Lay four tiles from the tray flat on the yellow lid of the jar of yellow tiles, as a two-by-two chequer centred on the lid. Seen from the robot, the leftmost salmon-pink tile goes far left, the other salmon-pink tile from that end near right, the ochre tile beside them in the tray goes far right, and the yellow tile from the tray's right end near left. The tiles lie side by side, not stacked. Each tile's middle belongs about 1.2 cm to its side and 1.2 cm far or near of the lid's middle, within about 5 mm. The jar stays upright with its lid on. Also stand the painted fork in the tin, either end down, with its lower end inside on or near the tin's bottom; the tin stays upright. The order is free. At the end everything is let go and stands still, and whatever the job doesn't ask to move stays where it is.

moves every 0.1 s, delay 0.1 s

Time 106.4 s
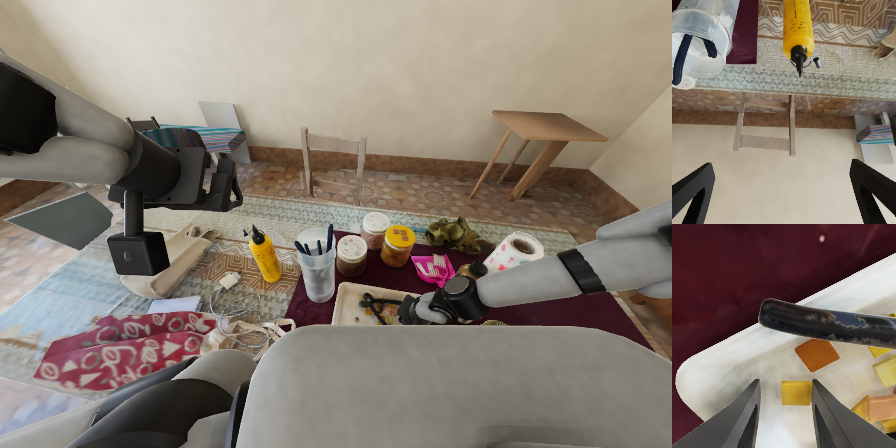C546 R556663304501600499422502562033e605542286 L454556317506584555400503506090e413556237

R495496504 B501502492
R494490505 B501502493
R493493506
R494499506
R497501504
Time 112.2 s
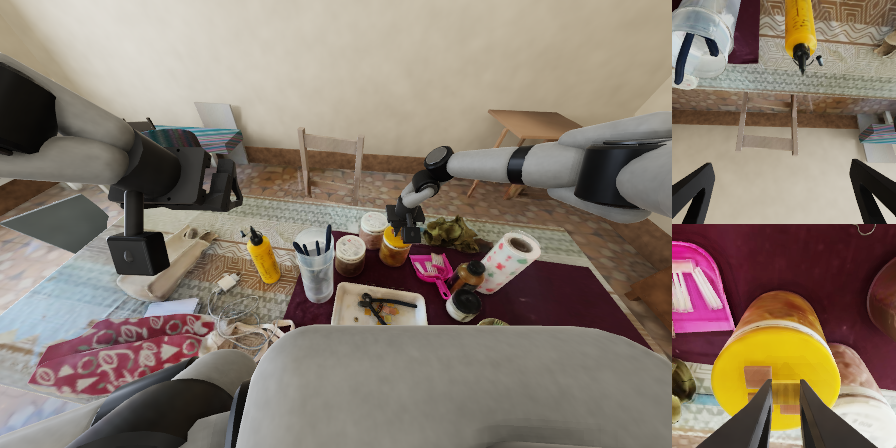C546 R552631363501600500400501504017e586534303 L454556317506584555400503506090e413556237

R496504501
R495501502
R495499502
R496498502
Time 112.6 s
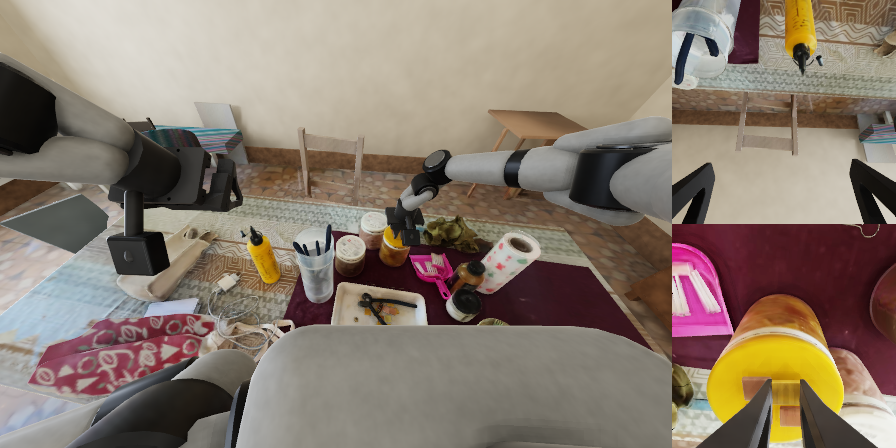C546 R552632363501600500400501504017e585535304 L454556317506584555400503506090e413556237

R496498501
R496498501
R496498501
R496498501
R497499500
hold
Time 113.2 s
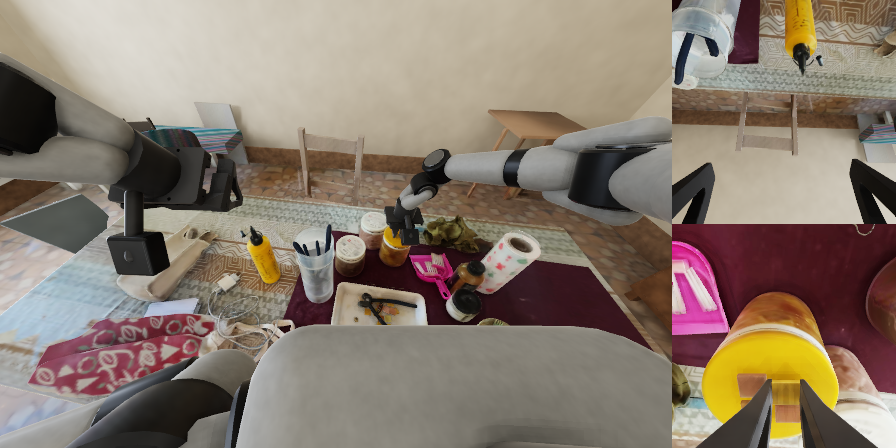C546 R551632363500600500400500504017e585535304 L454556317506584555400503506090e413556237

hold
hold
R501500500500500500515
R501500500500500500515
R500500500500500500511
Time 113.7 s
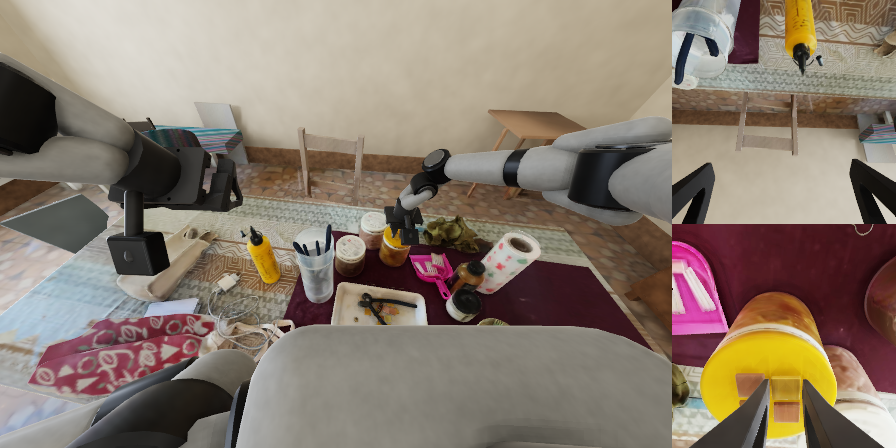C546 R551632363500600500400500504026e585535304 L454556317506584555400503506090e413556237

hold
hold
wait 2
R501486500
R502472501
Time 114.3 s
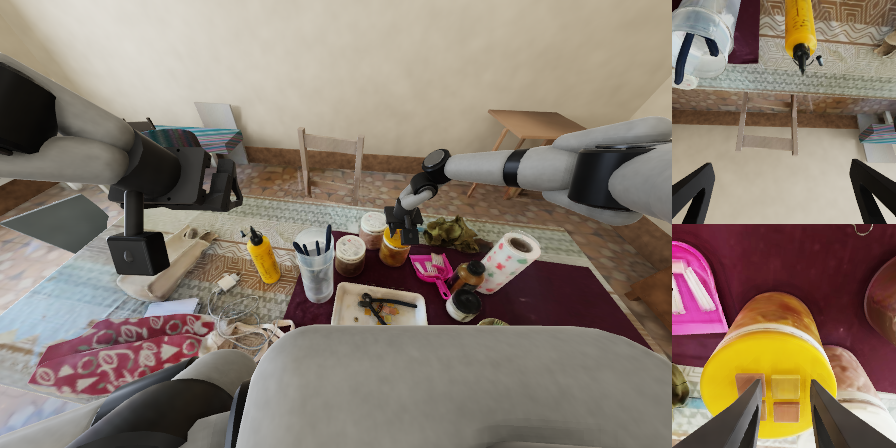C546 R551632363500600500400500504031e585534304 L454556317506584555400503506090e413556237

R507453505
R515443509
R512461507
R506484505
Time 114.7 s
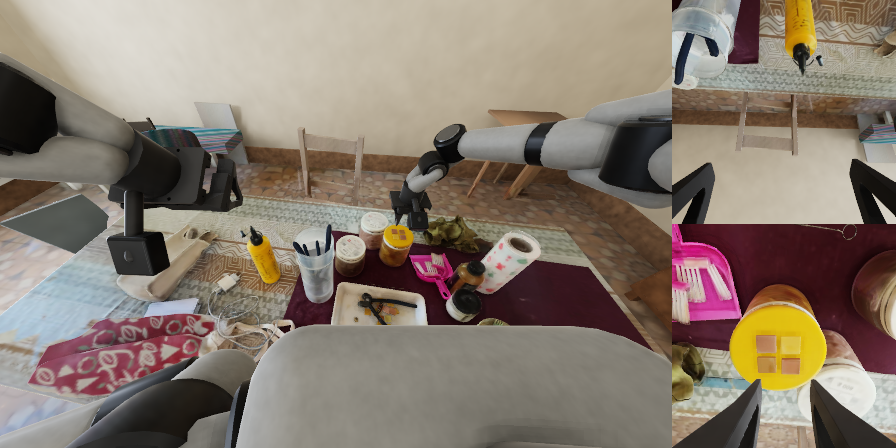C546 R553616365499600500400499504031e587527302 L454556317506584555400503506090e413556237

R502501499
R502503497
R501502497
R501501498
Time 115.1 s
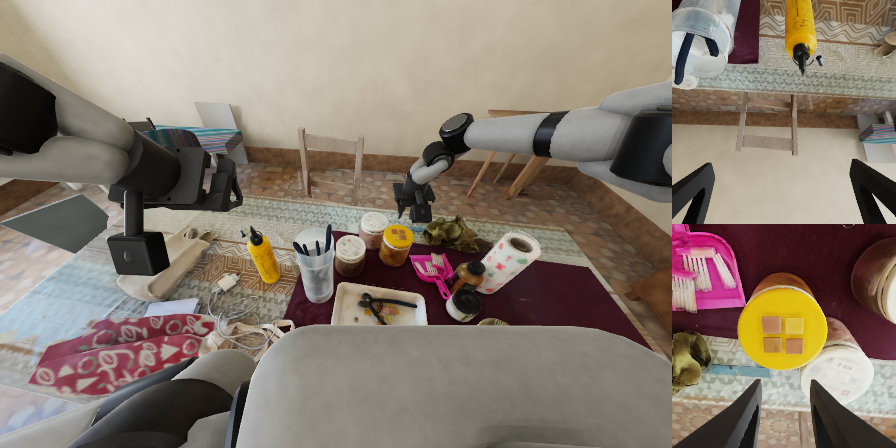C546 R553613366499600501400499504031e587524301 L454556317506584555400503506090e413556237

hold
hold
hold
hold
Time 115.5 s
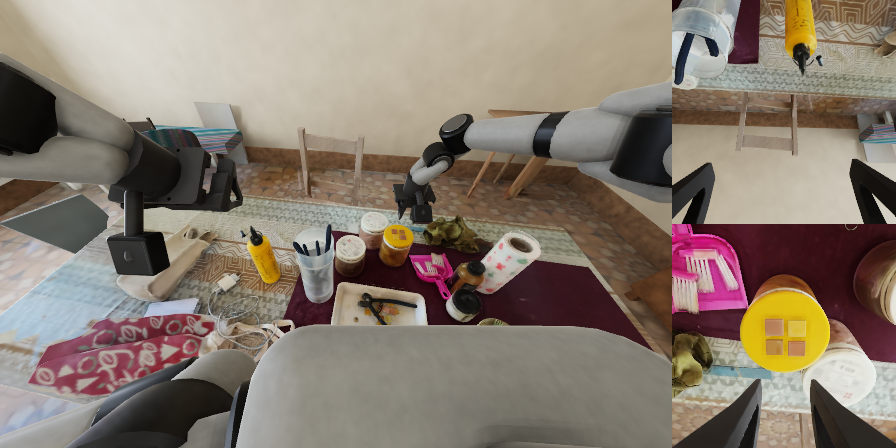C546 R554613365500600501400500504031e587524301 L454556317506584555400503506090e413556237

hold
hold
hold
hold
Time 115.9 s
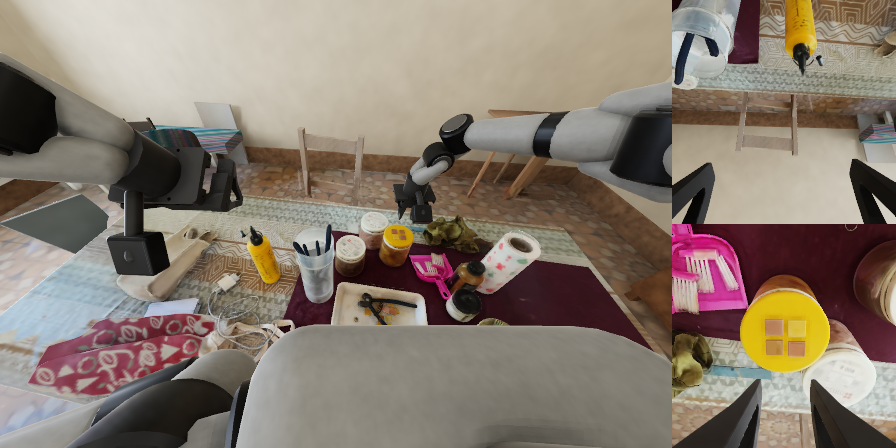C546 R554613365500600501400500504031e587524301 L454556317506584555400503506090e413556237

hold
hold
hold
hold
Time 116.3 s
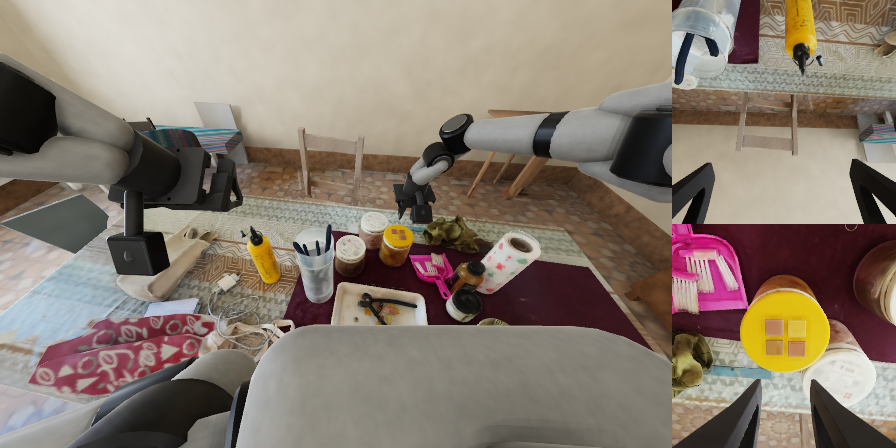C546 R554613365500600501400500504031e587524301 L454556317506584555400503506090e413556237

done
